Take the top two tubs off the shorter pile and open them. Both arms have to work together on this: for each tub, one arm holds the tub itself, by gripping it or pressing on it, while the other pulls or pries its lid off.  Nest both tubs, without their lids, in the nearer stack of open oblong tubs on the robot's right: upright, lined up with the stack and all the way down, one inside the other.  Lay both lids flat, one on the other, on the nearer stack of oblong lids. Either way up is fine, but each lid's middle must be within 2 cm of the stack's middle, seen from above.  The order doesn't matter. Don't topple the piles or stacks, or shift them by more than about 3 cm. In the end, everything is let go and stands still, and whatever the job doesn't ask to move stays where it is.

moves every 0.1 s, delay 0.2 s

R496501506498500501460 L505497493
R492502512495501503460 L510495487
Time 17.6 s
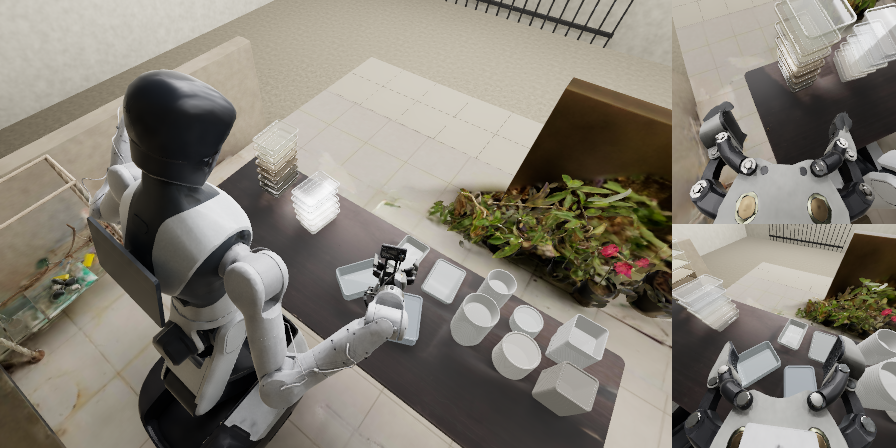C553 R550730392524528593597497476121e467743306 L378730529573558536547496412121e309732443

R487502519491500505460 L517493479501501500500e487490488
R484503523489500505460 L521492474502501499500e484486484
R488501516493499503460 L513497481
R487502517491498504469 L513498483507503497500
R485504522487499506484 L518495479513505493500e508513466
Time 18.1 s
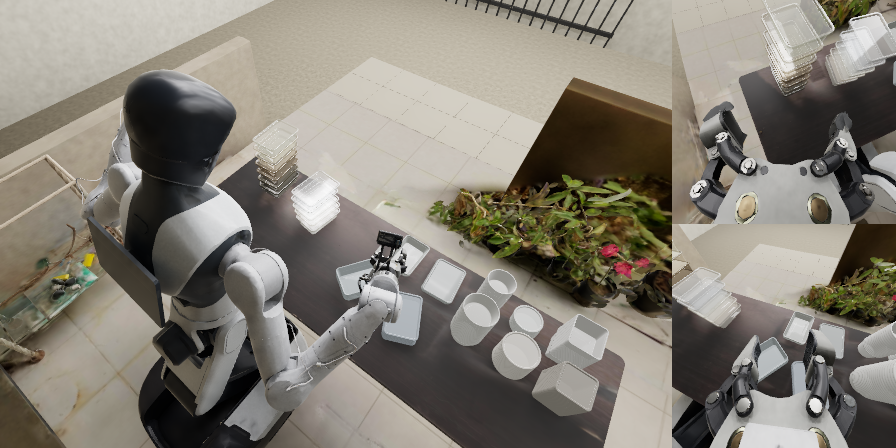C553 R545731399523541588597501474046e473739304 L386727520574557536546496412121e308731436

R480501528486497505494 L522496474514506491500e514517459
R481502527486497505500 L520499475514506492500
R481502527486497505500 L520500476514506491500
R481502527486496505500e550453502 L521499477514506490500
R482502526485496504500e552441505 L522499477514506490500
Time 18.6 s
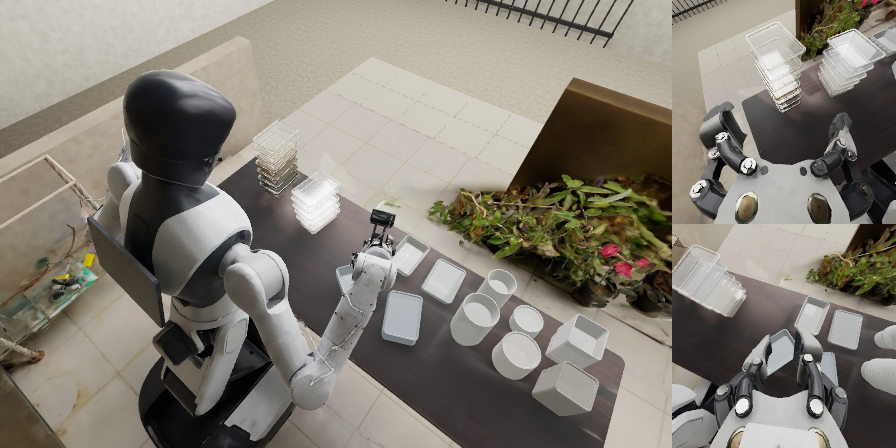C553 R536733413514565574596508475030e493722305 L396725508585532541537517409121e317738418

R485504524484498503500 L522499477515506490500e539512462
R485504524484499503500 L522500478515506489500e517497465
R486504524484499503500 L521504477513507490500
R490504521483501501500 L521508476513507491500
R490506520481503501500e509407563 L521507477513506491500e501491480
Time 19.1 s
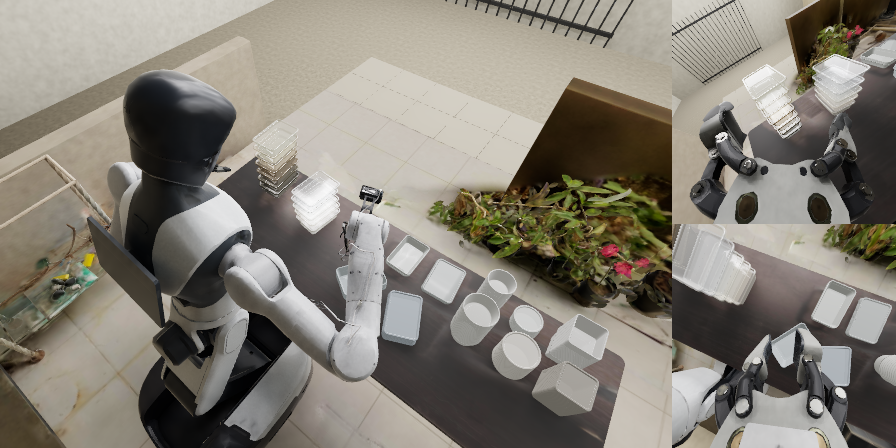C553 R526734426505583556596512475030e513685316 L407725498593505537532538413121e329742402

R485507523482502502500 L521507478513506490500e482486490
R485506525484504502500 L521511477514508492500
R485505526484506503500 L520513477513508492500
R484505526485506503500 L520511478513507491500
R484504527485508503500 L521511479514506492500e493502513
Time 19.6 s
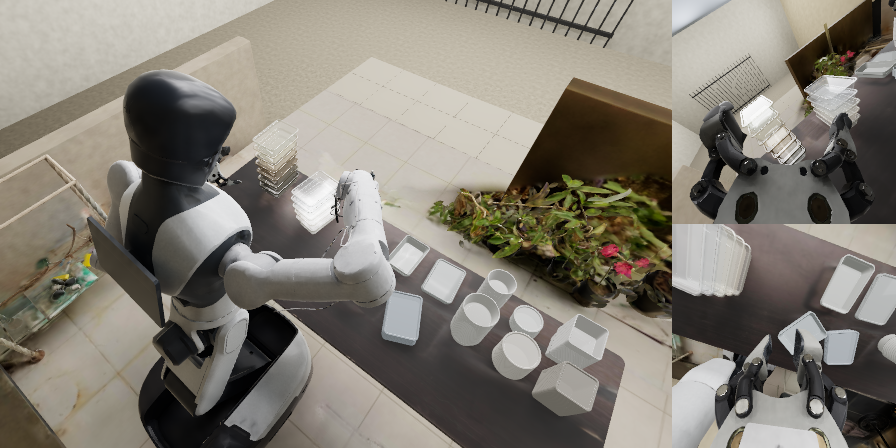C553 R520736437503595530593508464030e516653343 L416727488595482525531554422121e327739397

R483504527485509504500 L521510479514506492500e496506517
R483503529486510504500 L521510478514507492500
R483504529486511504500 L521510480514507491500
R482505531491510503500 L521509481515507491500
R481505533496508501500 L521509481515507491500
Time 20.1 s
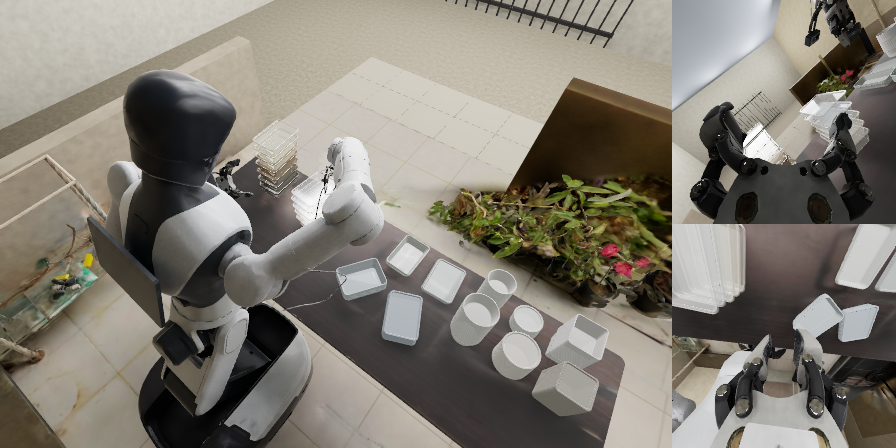C553 R511737450499600503584503447030e511648372 L426732477592462507533569435121e327742403

R488503519498504500500 L513506489508504495500
R488504519500504500500 L513506489508504495500
R485506526500507500500 L517507483514505493500
R487505519500503500500 L513505489508504495500
R487507519500503500500 L513505489508504495500e505506520
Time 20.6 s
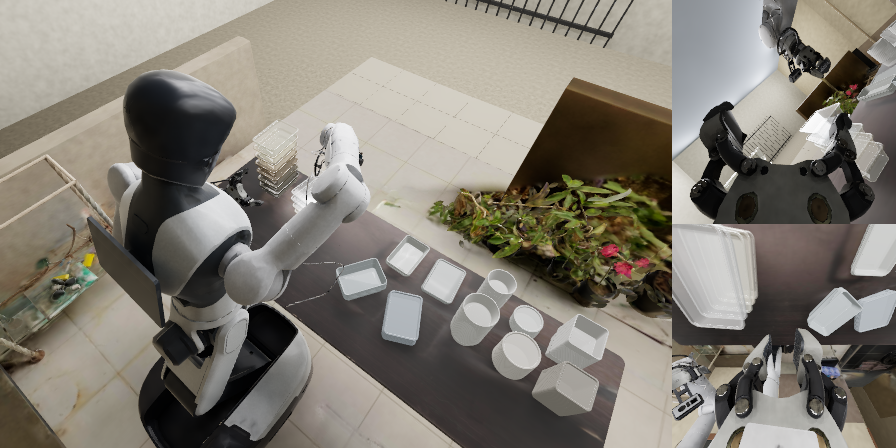C553 R504740462498600500577501436030e505652388 L435735469587451489537578449121e332747411

R485509526501505500500 L516507484513505492500e508508527
R487507518 L512505488509504495500
R490508515500502500500 L512505490507504496500
R491510518500503500500e484506519 L512506488510504495500
R487511518e482506519 L514505489509504495500e506504525
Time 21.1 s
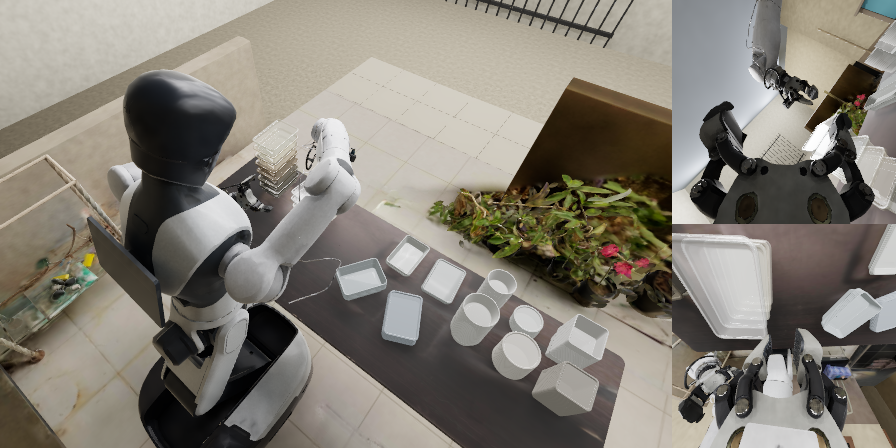C553 R497744472497600500573502432030e499657398 L441738462580446473543582461121e337751421

R497506510500501499500 L508502494505502497500e496500523
R498507507 L507504493504502498500
R497509506 L507504492505502497500
R495510506 L508503492505502498500e502500517
R497507506500501500500e490501508 L507502494504502498500e497499519
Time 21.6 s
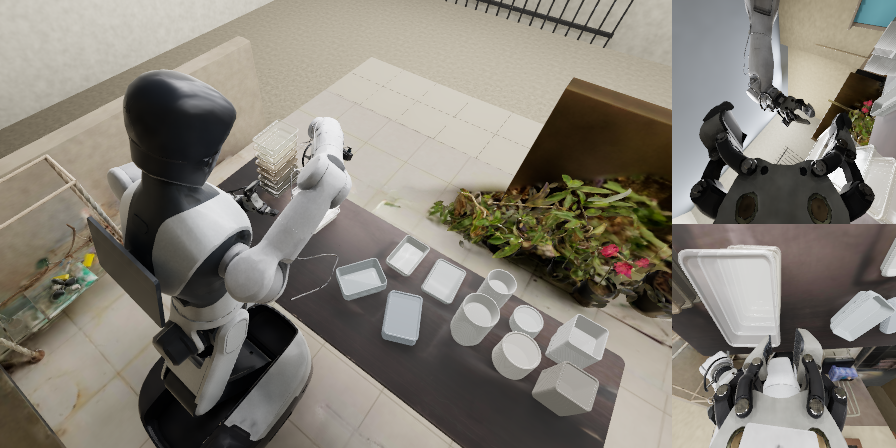C553 R494747477498600500573502431030e495659403 L445739458575444465546582467121e339752428

R498506505e490499507 L504503494503503499500
R501504504 L504502496502502499500
R500503504 L503502497502501499500
R499504503 L504501496503501498500e497498515
R498505503 L504501496503501498500e496497518
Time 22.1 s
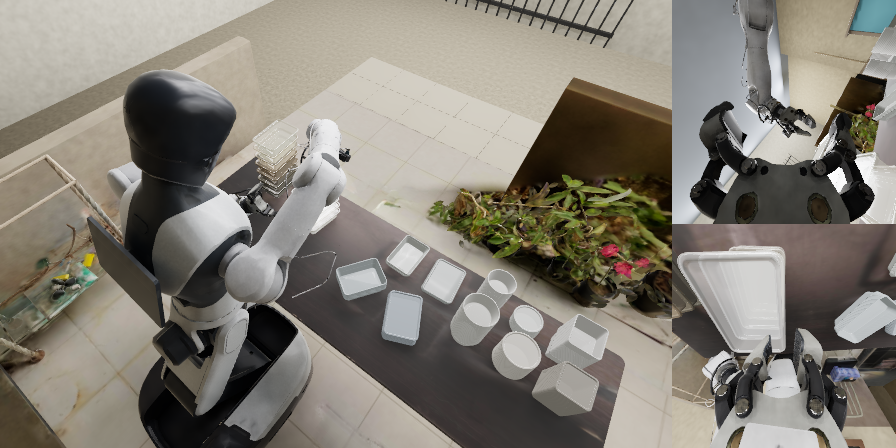C553 R493750479497600500572502431030e492661406 L447740456573444460548583470121e340752434

R498504503 L503503496
R499502502e494499503 L502501498
Re494497502
R503499501
R502499501
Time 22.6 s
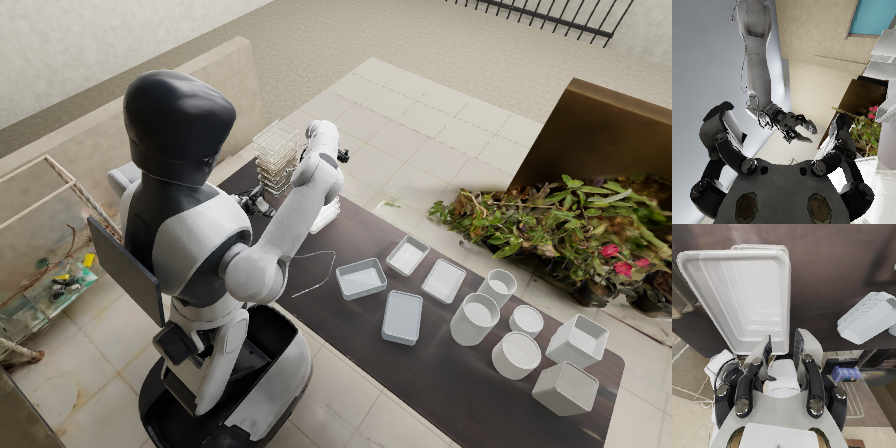C553 R492752480497600500572502431030e491661407 L448741455571444458549583472121e340751437

hold
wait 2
R501502500
R502504500
R503506499
R503507499
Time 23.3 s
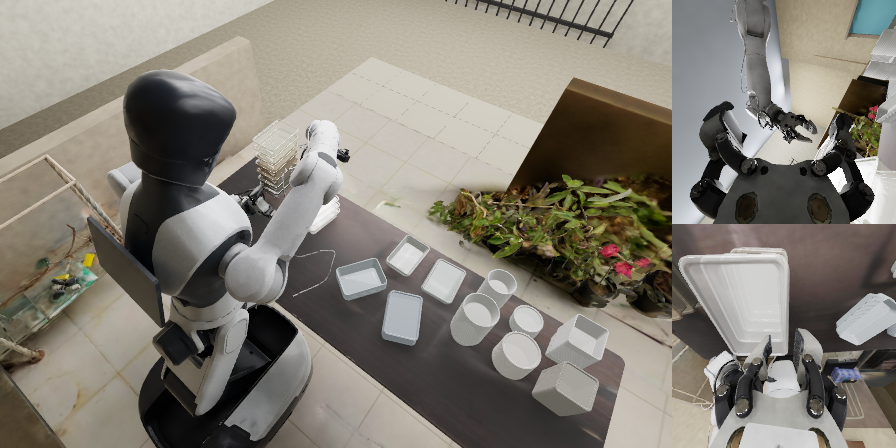C553 R493752480498600501572502431030e490661408 L449740455571444458549583472121e340751437

R504507499
R504506499
R504506498
R504507498e497500502
R503507498e496500502
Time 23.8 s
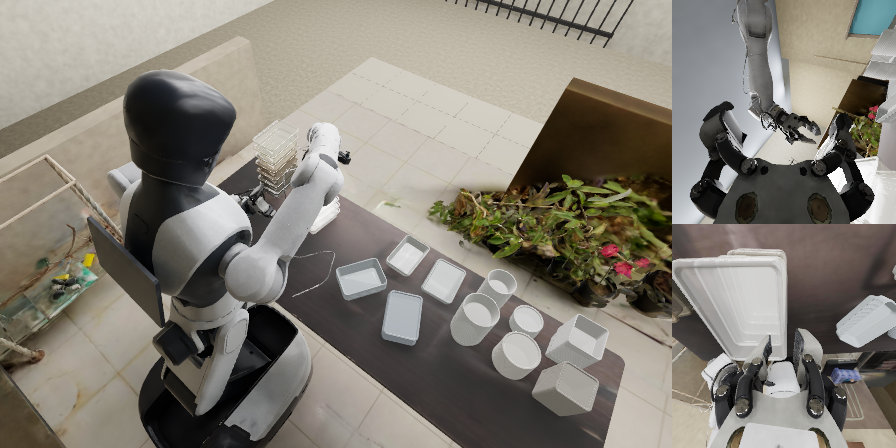C553 R494755480498600501572502431030e491663408 L449740455571444458549583472121e340751438

R503507498
R501507499
R500506499
R500505499
R500505500
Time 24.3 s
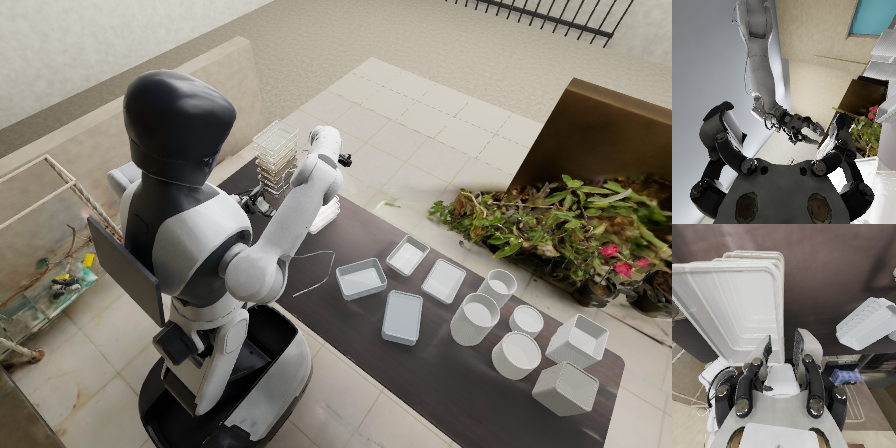C553 R495758480498600501572502431030e490663408 L449740455571444458549583472121e340751438

R500506500
R500506500
R499506499
R499506499
R499506499
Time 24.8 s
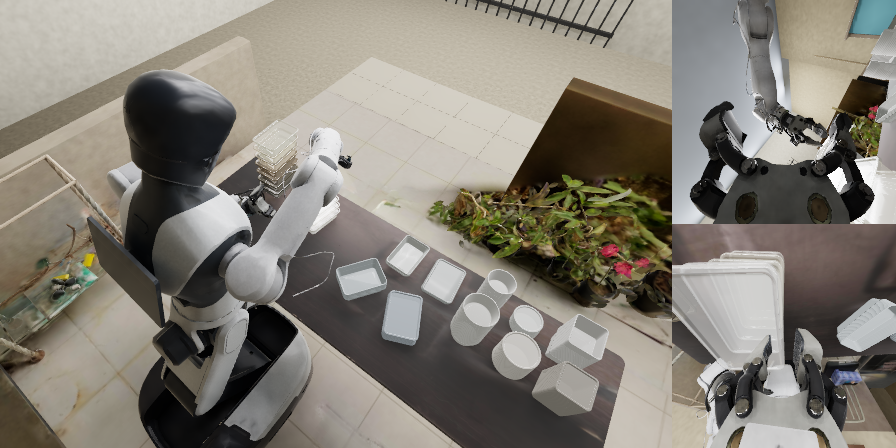C553 R495760480498600501572502431030e491665409 L449740455571444458549583472121e340751438

R500500500
R500500500
hold
hold
R500502499500500500470
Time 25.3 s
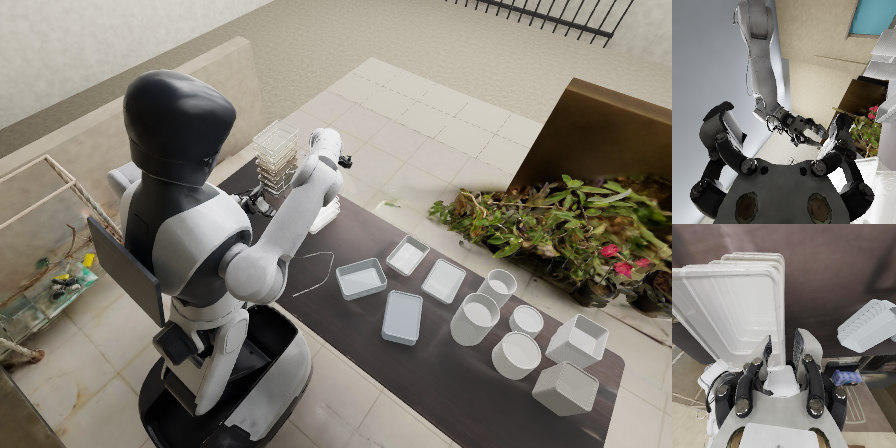C553 R495760480498600501572502430030e490665409 L449740455571444458549583472121e340751438

R500502499500500500470
R499501499500500500484
R500501499500500500495
R500500499500500500495
R500500499500500500495
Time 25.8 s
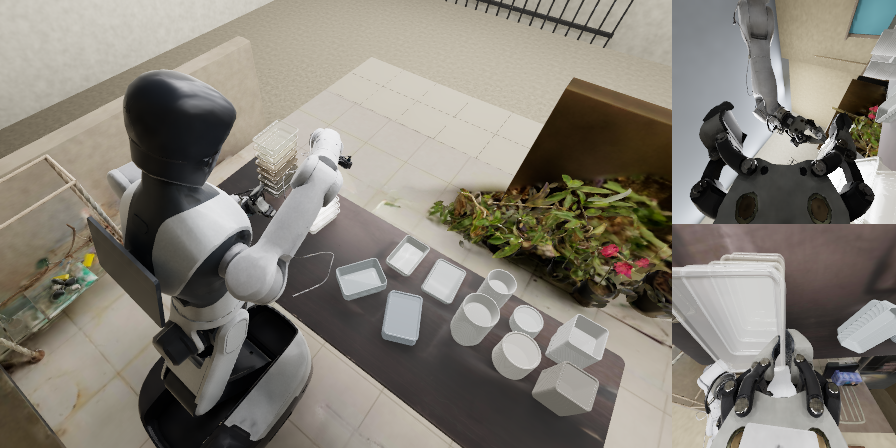C553 R495760480498600501572502431006e491665409 L449740455571444458549583472121e340751438

R499492499501500501495
R499485498
R499477494505498505495
R498474489507497510495
R498475479509497512495
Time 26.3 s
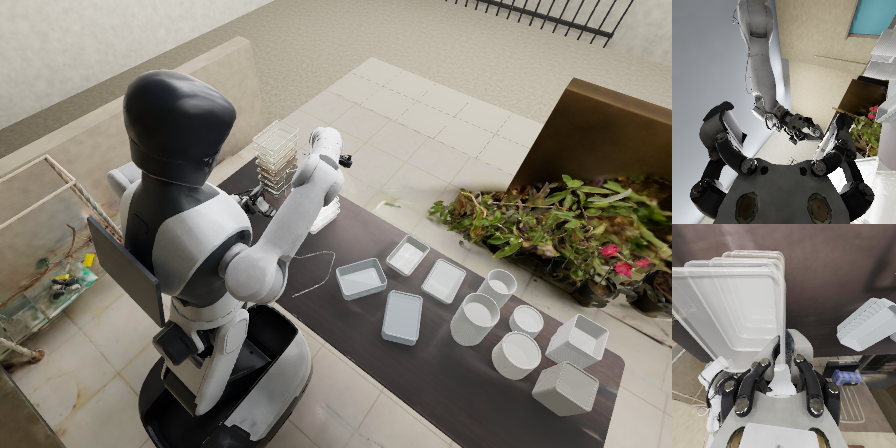C553 R494756478494600503573507432006e494661405 L449740455571444458549583472121e340751438

R496479473510496513495
R497487480506497509495
R497488480507498508495
R494487473509496511495
R498490479506498509495
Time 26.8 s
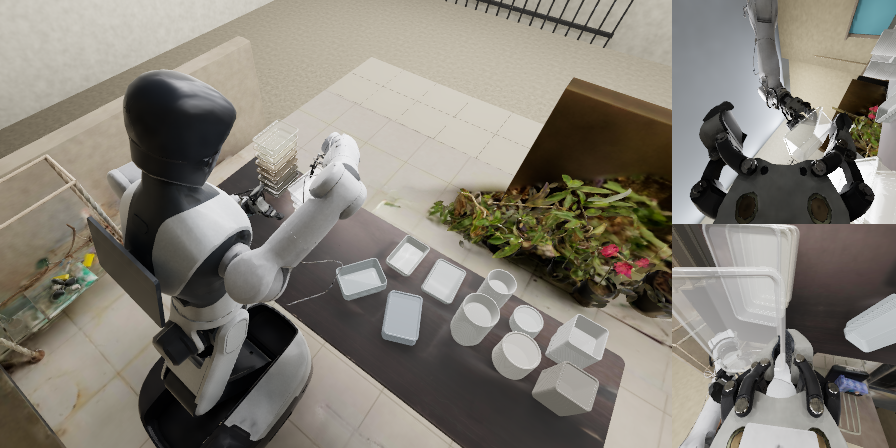C553 R492748468475595516573530439006e506654387 L449740455571444458549583472121e340751438

R498491480506498508495
R495488473509496511495
R499491479506498508495
R499490479506498509495
R495486472509496512495
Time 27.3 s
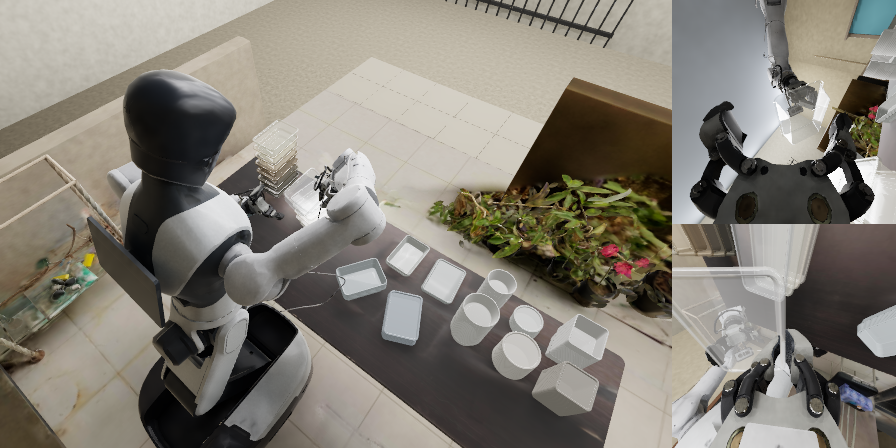C553 R490743456458587526569550448006e515654369 L449740455571444458549583472121e340751438

R499491479506498508495
R498489480506498508495
R496485476508496511495e510517460
R499489480506498508495e508515468
R497486481507498509495
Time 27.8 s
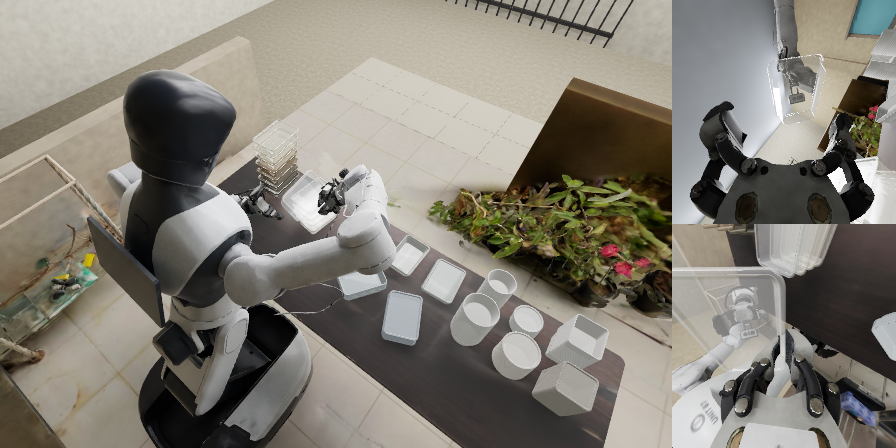C553 R488737443441573533562568460006e520658352 L449740455571444458549583472121e340751438

R495480473510496513495
R498482475508497511495
R498486481506498508495
R499492491504499504495
R501498497
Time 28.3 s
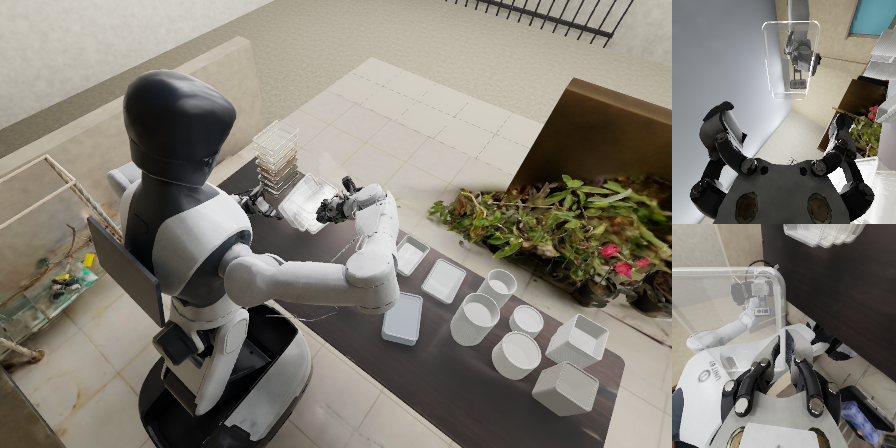C553 R486729433427557538550582473006e522666337 L449740455571444458549583472121e340751437

hold
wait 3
L516489492
L531477483
L537467477
L537468478e519504501
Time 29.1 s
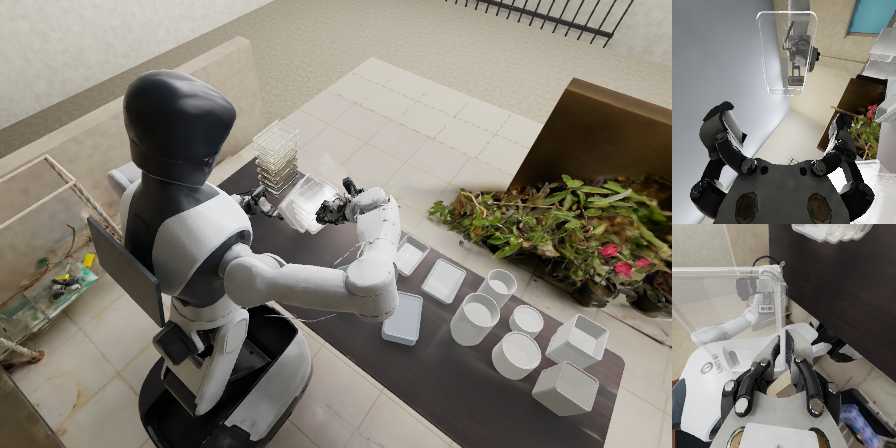C553 R486729432427556539549583474006e521667334 L455737452572445459548583472121e343752437

L537468478e521504503
L537468477
L531472481
L525478485
L515487491500500499460
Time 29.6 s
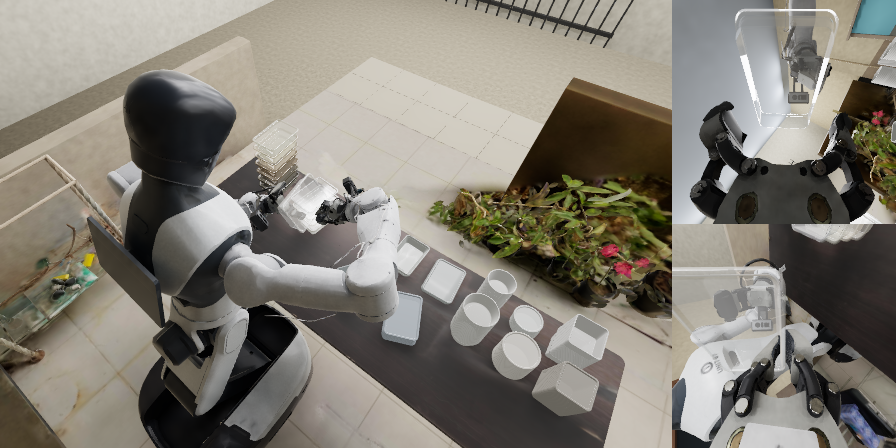C553 R486729432427556539549583474006e521667334 L474722441572444459548583472121e352754437

L507493495500500499460
L502498499500500500460
L501499499500500500460
L501499499500500500460
L501499499500500500460
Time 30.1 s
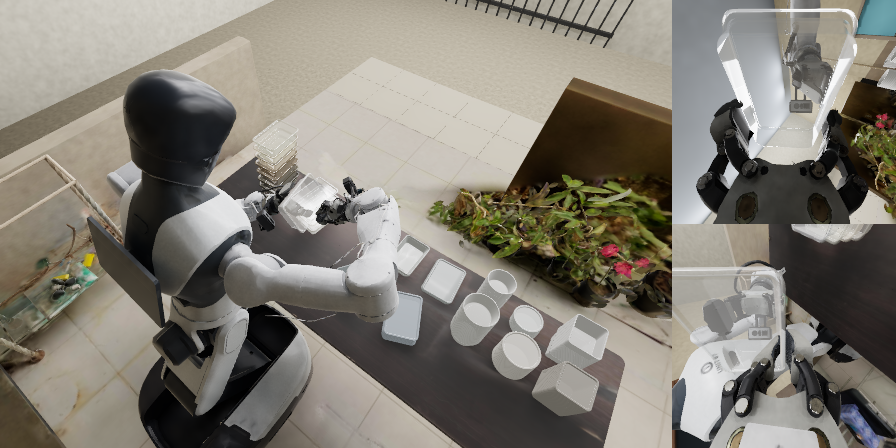C553 R486729432427556539549583474006e521667334 L477719439572444458549583472102e357754436

hold
R501500499
R503501498
R506498497
R508495496
R513492495
R515490494
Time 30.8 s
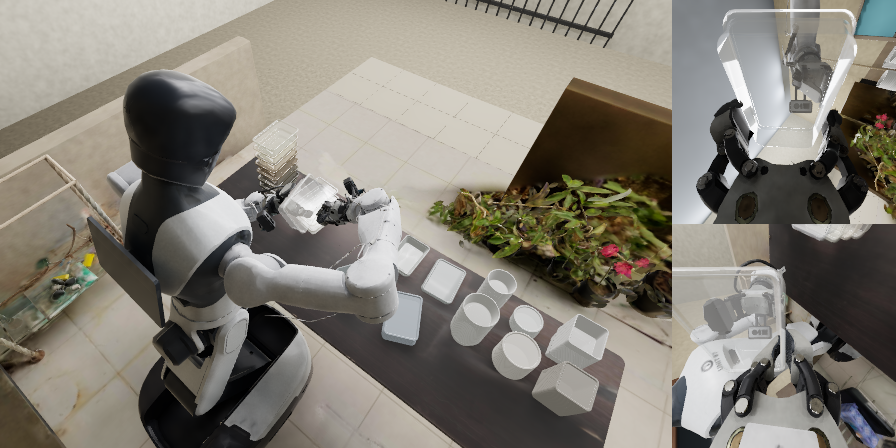C553 R488728431426556539549583474006e521668333 L478719438571444458549583472102e357754436

R517489494
R517488493
R511493497
R505497500
R502500500
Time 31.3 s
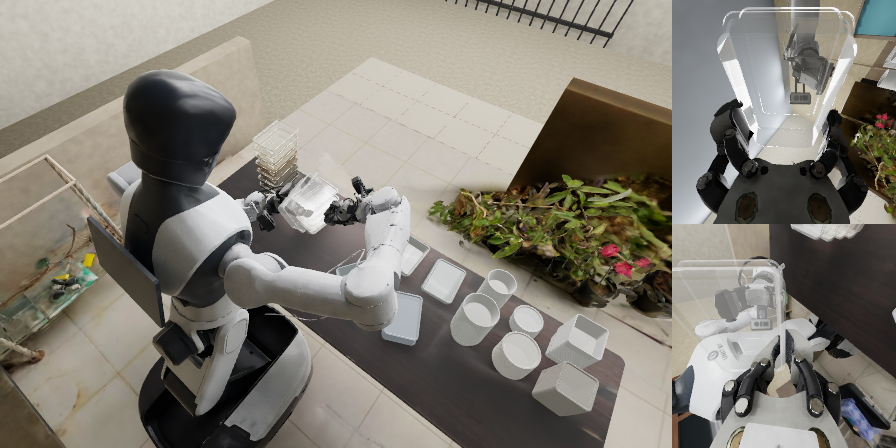C553 R494723427426556539549583474006e520668330 L478718439572444458549583472102e357754436

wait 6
R504504501499501498495e500500501
R515516500499502495495e501500502
R531531499499503490495e502502504
R545547495497504485495e503503505
R556557489496504482495e503504507
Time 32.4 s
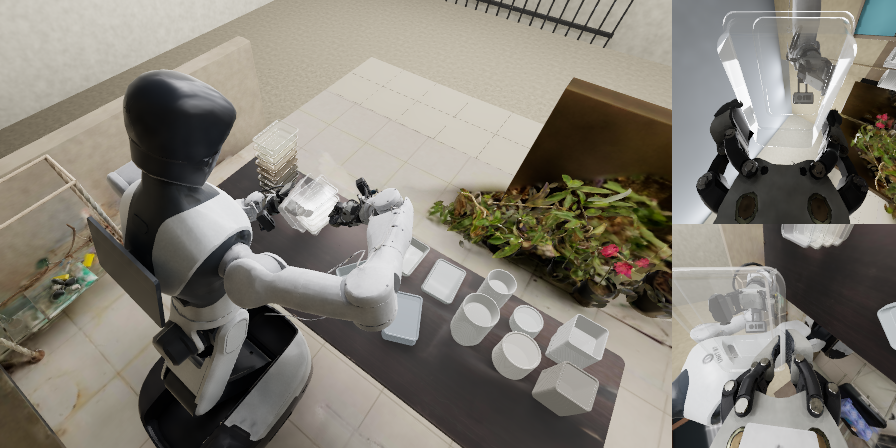C553 R501729427433562540555578472006e521669330 L478718439571444458549583472102e357754436

R564564480494503480495e503505507
R570568470492501478495e504506508
R572567459490499477495e504506508
R571563450489496477495e503506507
R566555444488494479495e503507507
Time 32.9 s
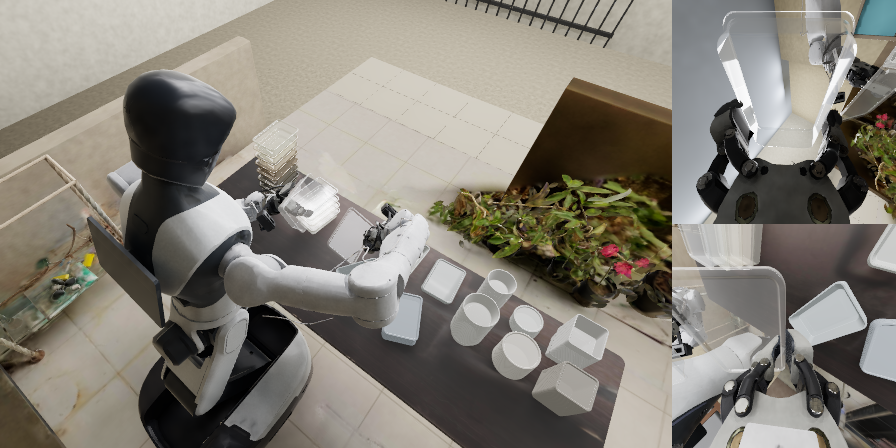C553 R539765411467589531582543463006e522672333 L478718439572444458549583472102e357754436

R560547440487492482495e503507507
R553538440487491484495e503507507
R544529444487491487495e502506506
R534521453489491490495e502505505
R525514465491493493495e502504504
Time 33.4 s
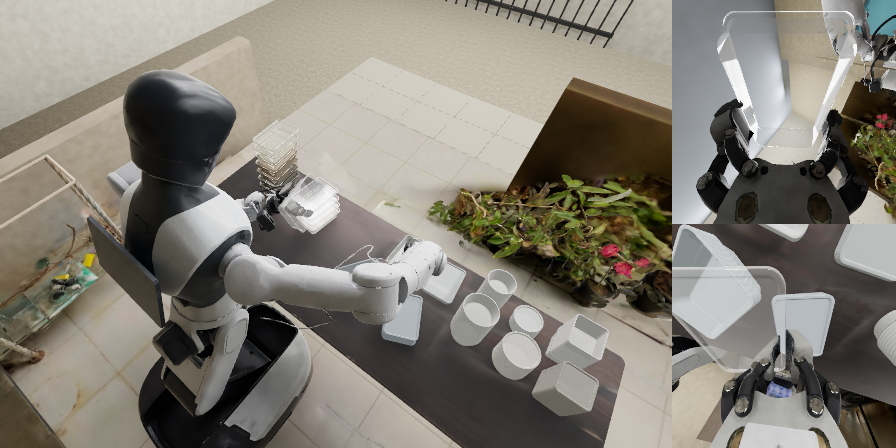C553 R566784383492599508595510471006e524674335 L478718439572444458549583472102e357754436

R513507479495496497495e501503503
R505502494e500501502
hold
R500500502
R500500503
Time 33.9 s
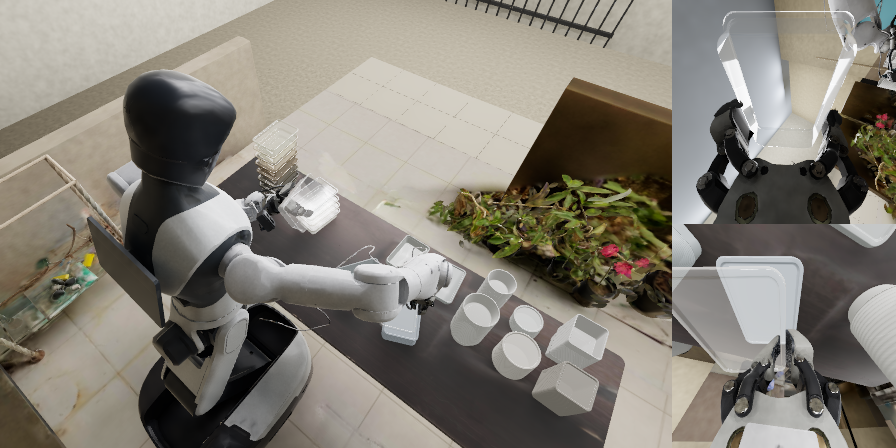C553 R573788373498600499597502476006e524676337 L478718439572444458549583472102e357754436

R500500503
R500499502
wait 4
R505505500
R511509499
R514516497
R513519497
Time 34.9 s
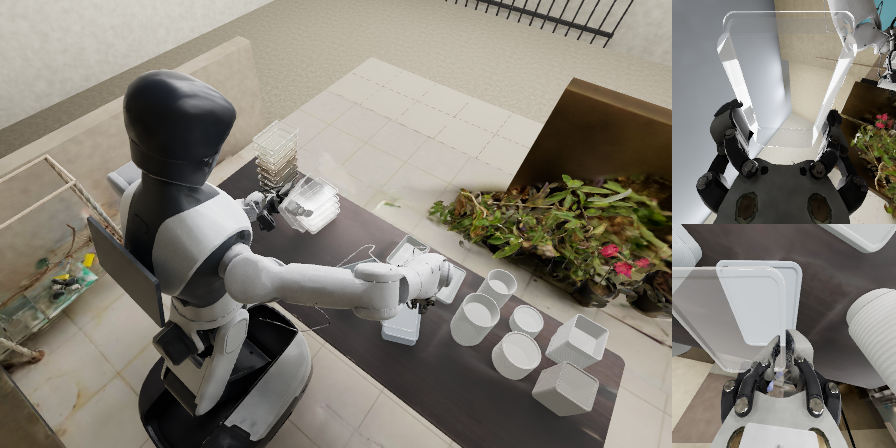C553 R575790374497600500597503477006e525677339 L478718439572444458549583472102e357754436

R507515497
R503513497
R500514499
R500513499
R500511499
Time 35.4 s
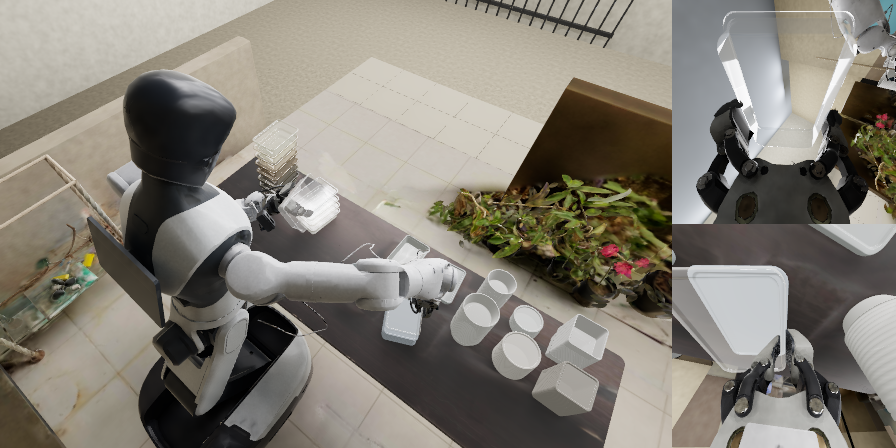C553 R578797373498600500597502477006e526682345 L478718439572444458549583472102e357754436

R500508499
R500507499
R500507499
R500507499
R500507499
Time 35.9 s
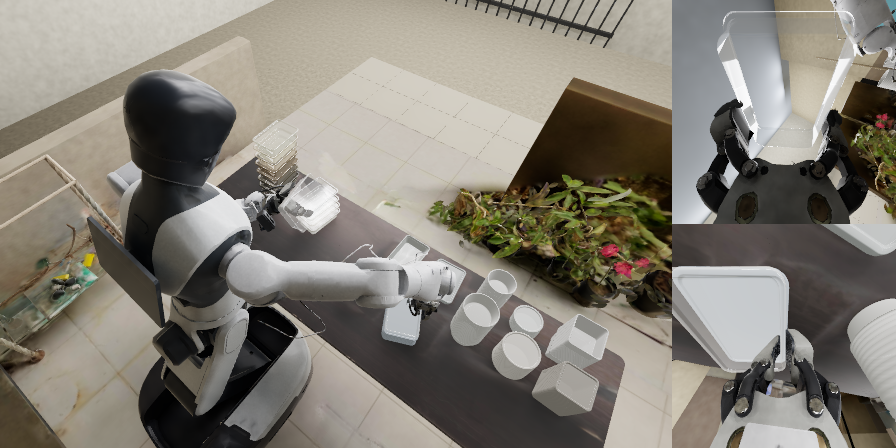C553 R578801373498600500597502477006e526685347 L478718439572444458549583472102e357754436

R500505500499500500514
R500503500499500500507e500499507
hold
R501500497
R501499498
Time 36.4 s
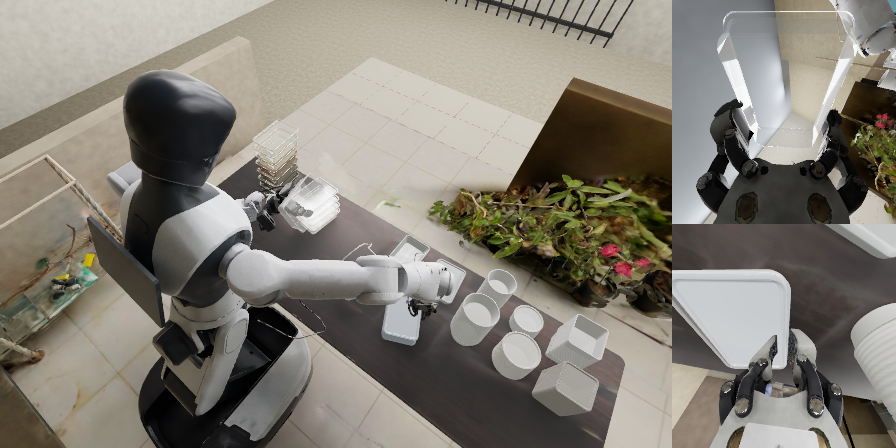C553 R578803373497600499597502477013e526686349 L478718439572444458549583472102e357754436

hold
hold
hold
R499490500500500500516
R497480501501500501516
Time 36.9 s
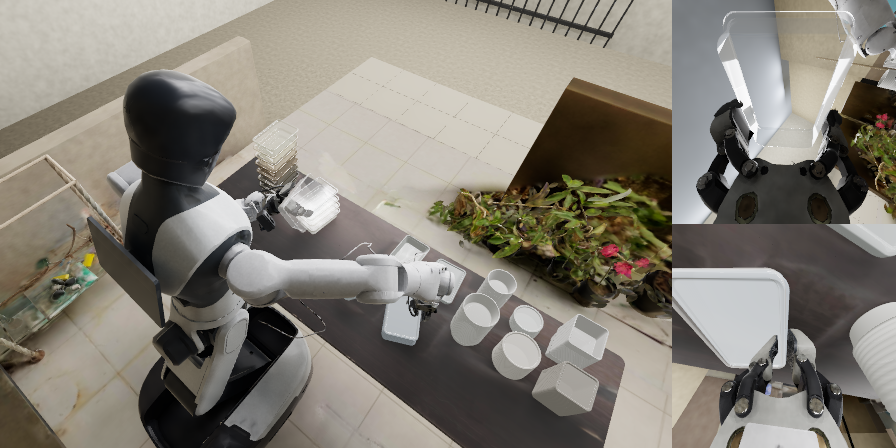C553 R578803373498600499597502477013e526685348 L478718439572444458549583472102e357754436

R487470510503501504509
R477466516503502508500
R468465524505503510500
R463466527505503511500
R461466527505503511500
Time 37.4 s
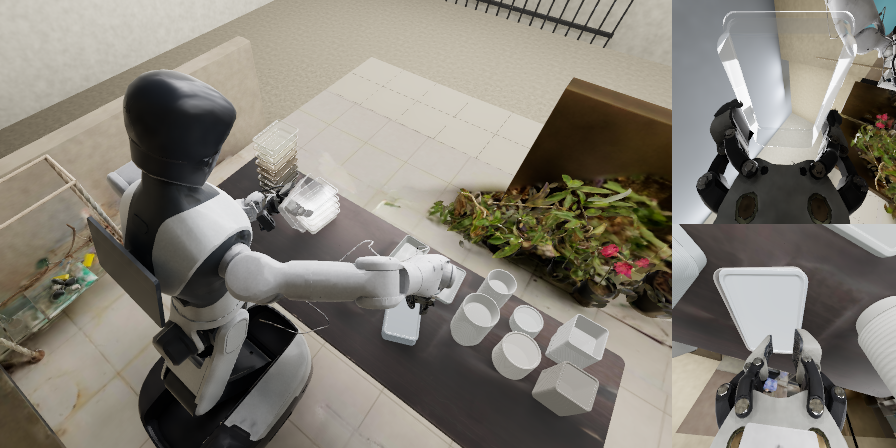C553 R569789378487599503596513474028e525677343 L478718439572444458549583472102e357754436

R462466527505503511500
R461466527506503512500
R461466527506503511500
R462466527505503511500
R461466527505502512500
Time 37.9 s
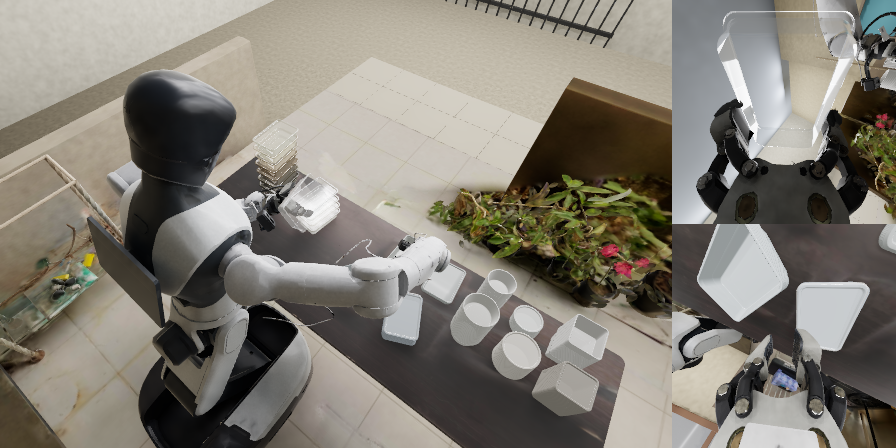C553 R549773392467594513589535470028e523671337 L478718439572444458549583472102e357754436

R461466527505502511500
R461466526505503511500
R460466526505503511500
R461466526505502511500
R460466526505502512500
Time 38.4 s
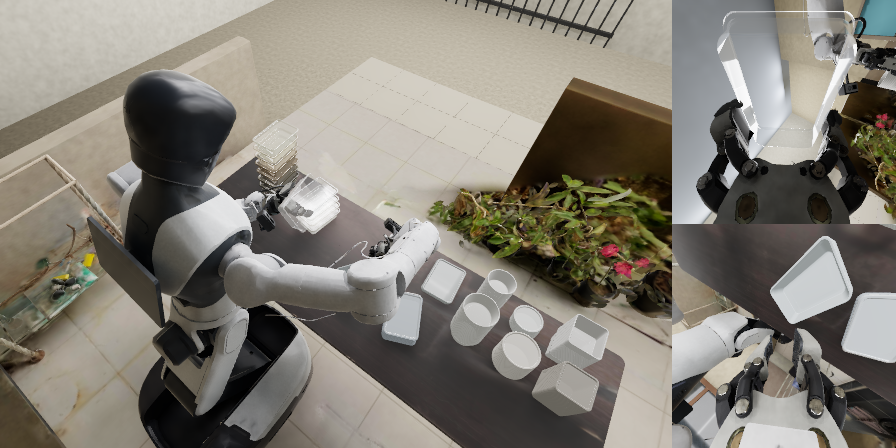C553 R528756405449583523577555469028e521667333 L478718439572444458549583472102e357754436

R461466526505502512500
R460467525505502511500e497491501
R460467525505503511500e497490502
R461467524504502511500
R461467524504502511500
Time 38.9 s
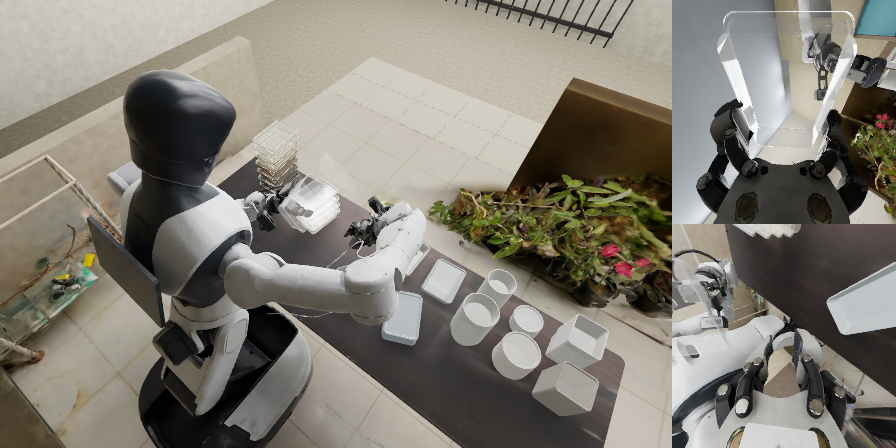C553 R508738419434568533561574471028e520665332 L478718439572444458549583472102e357754436

R467472521504502508500
R473478516503501506500
R479489512501500503500
R483499509
R486503506
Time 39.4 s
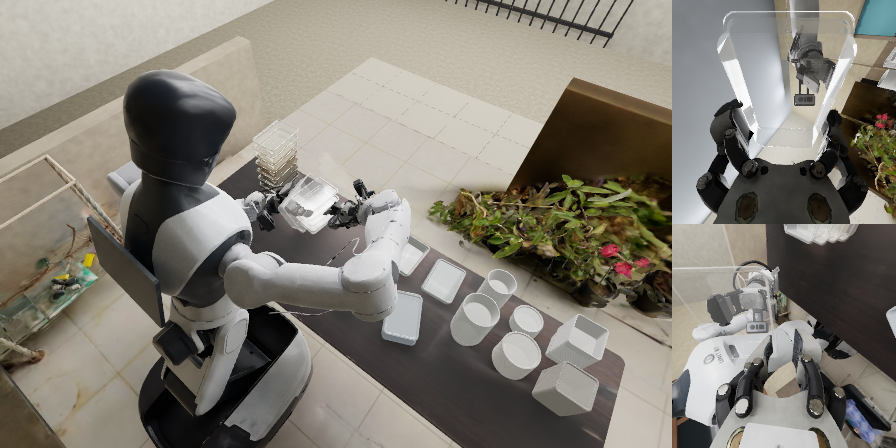C553 R493726429427556539549583473028e519662333 L478718439572444458549583472102e357754436

R491502503
R493503502
R494504503
R493504503
R494503503
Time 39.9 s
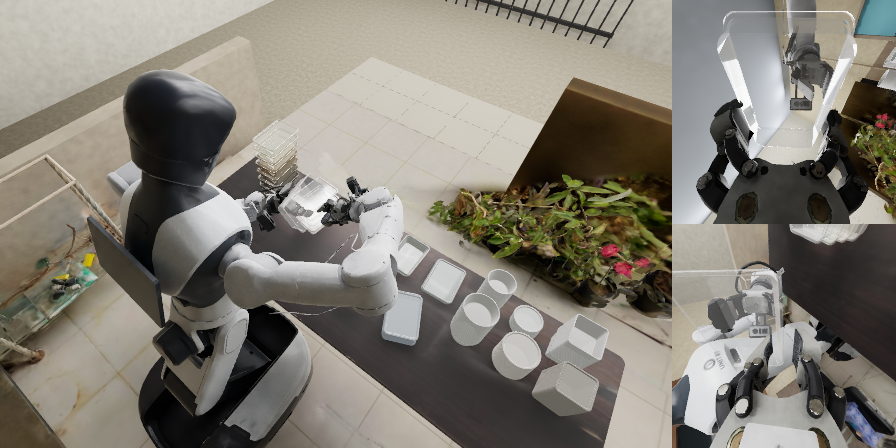C553 R489727431427556539549583473028e520661335 L478718439572444458549583472102e357754436

R494504502
R495503502
R496502501500500500472
R496501501500500500472
R497501501500499500485
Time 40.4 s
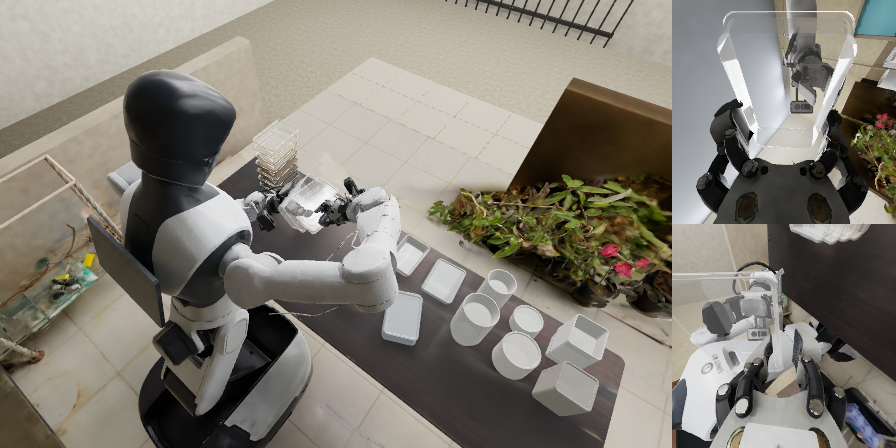C553 R487729432427556539549583473015e520661337 L478718439572444458549583472102e357754436

R499501500
hold
hold
hold
L499499500500501500520
L499500500500501500520
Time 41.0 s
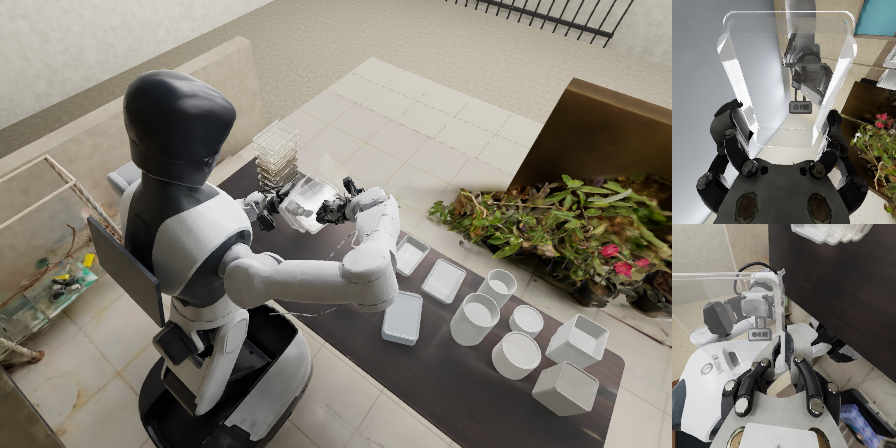C553 R486729432427556539549583474005e520661337 L478719439572444458549583472102e357754436

L500500500500500500517
hold
hold
hold
R507494496
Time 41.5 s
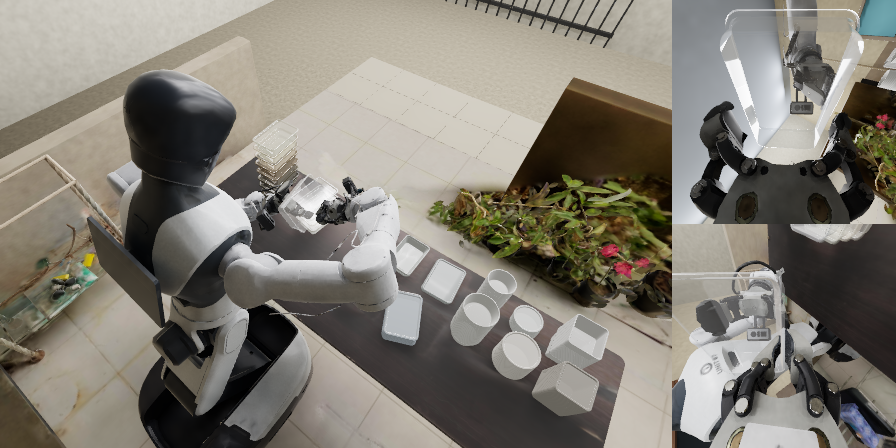C553 R486729432427556539550583473005e520661336 L478718439571444458549583472120e357754436

R514488492
R524482491
R528479489
R519487494
R508495500
R502499500
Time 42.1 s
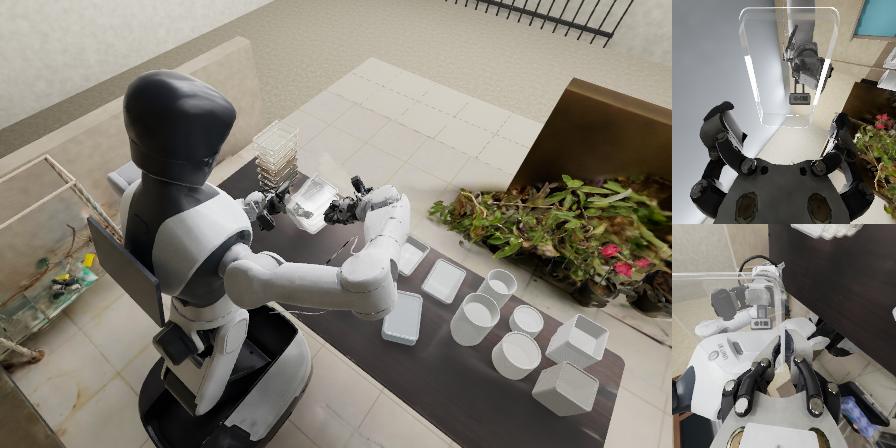C553 R495722427427556538550583474005e519661333 L478718439571444458549583472120e357754436

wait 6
R501504502499502500496e500500500
R505515505495507500496e500499503
R509530508489513498496e501497508
R514545507484518495496e501494512
R519558501480521492496e501493515
